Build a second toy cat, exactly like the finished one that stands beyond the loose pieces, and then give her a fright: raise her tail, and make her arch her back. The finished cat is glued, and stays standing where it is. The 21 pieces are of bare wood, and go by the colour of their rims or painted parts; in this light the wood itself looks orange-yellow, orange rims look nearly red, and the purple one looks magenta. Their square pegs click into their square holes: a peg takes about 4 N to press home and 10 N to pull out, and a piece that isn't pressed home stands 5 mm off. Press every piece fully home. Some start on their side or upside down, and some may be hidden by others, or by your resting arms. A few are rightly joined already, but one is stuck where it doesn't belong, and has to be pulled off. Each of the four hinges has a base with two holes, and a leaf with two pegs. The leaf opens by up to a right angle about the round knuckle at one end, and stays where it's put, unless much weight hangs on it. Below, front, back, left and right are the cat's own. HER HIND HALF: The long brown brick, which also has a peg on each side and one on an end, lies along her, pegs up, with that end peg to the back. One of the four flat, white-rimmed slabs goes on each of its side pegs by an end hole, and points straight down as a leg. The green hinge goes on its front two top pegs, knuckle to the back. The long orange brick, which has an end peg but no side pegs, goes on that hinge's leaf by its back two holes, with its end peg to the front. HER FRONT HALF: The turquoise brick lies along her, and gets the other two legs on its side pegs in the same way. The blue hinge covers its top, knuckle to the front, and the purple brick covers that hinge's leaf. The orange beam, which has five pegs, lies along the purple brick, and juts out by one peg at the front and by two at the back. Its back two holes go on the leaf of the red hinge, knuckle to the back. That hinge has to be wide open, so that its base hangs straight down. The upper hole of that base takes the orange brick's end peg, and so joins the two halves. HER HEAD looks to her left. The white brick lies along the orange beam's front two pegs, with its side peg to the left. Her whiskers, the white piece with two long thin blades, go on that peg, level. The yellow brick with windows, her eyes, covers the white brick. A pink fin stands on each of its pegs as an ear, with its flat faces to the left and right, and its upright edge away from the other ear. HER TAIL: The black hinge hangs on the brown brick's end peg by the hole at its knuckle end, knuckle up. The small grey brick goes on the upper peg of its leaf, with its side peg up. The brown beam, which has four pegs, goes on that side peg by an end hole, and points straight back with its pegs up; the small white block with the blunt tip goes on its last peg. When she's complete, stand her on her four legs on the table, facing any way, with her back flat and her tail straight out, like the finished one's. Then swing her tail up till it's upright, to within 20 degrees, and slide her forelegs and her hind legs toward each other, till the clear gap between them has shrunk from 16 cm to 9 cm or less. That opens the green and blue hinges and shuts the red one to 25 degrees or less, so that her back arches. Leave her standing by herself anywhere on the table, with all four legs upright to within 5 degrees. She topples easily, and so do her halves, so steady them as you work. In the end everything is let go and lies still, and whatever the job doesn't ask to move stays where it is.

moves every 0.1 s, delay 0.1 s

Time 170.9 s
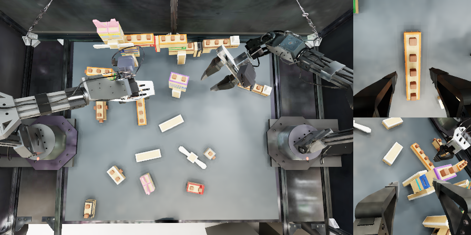C583 R523678296424548456435447554048 L470700292497599516599501514048

L504509502
L504510502501502501500
L503510502
L502511503
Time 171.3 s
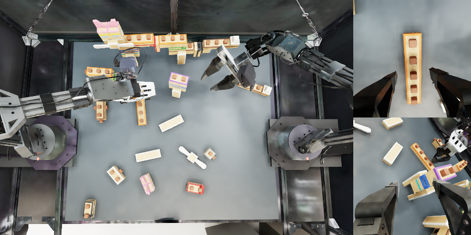C583 R523678296424548456435447554048 L471702293496599516599502512048

L501510502
L500508501
L499506500
L499505500
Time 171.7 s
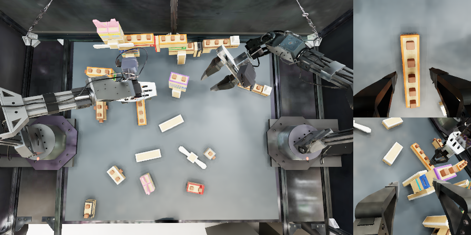C583 R523678296424548456435447554048 L472704293497599516599501511048

L499505501
L499505501
L499504500
hold
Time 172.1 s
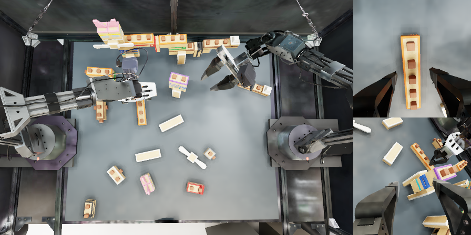C583 R523678296424548456435447554048 L471705293496599516599502511048

hold
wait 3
L500503501500501500500
L500507501
L500510502
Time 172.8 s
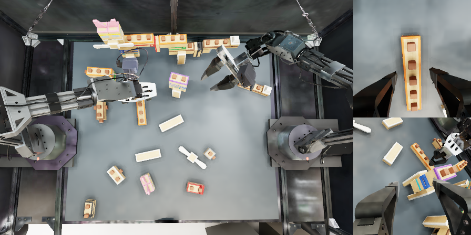C583 R523678296424548456435447554048 L471705293496599517599502511048

L500511502500502500500
L500511503
L500510503
L499509503
